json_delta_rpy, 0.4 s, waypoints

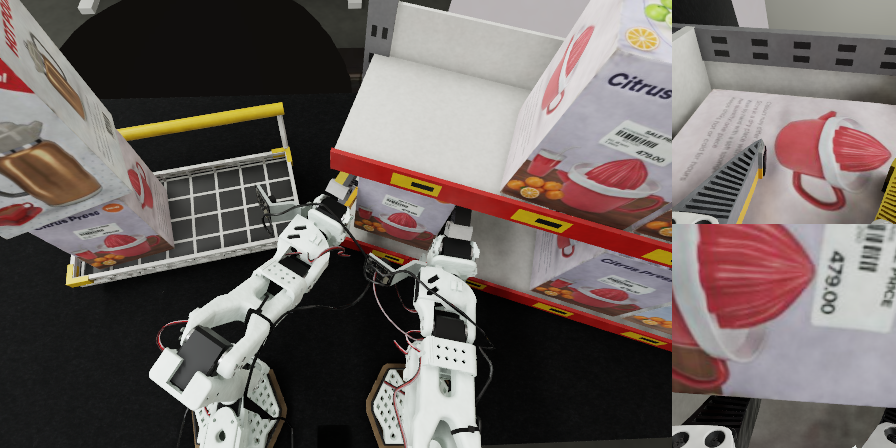R 210 -161 154, 97 -20 -11, 11 -2 99, 58. L 253 -46 148, 84 -53 -13, 10 -8 99, 58. Camera -3 -10 563, 42 -1 -91, -1 -100 0

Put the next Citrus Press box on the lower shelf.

{"right": {"position": {"x": 0.1, "y": -5.2, "z": -27.3}, "rotation": {"roll": 0.3, "pitch": 1.4, "yaw": -0.9}}, "left": {"position": {"x": -4.4, "y": -9.9, "z": -27.0}, "rotation": {"roll": 0.5, "pitch": 1.2, "yaw": -0.4}, "grip": 0.53}}
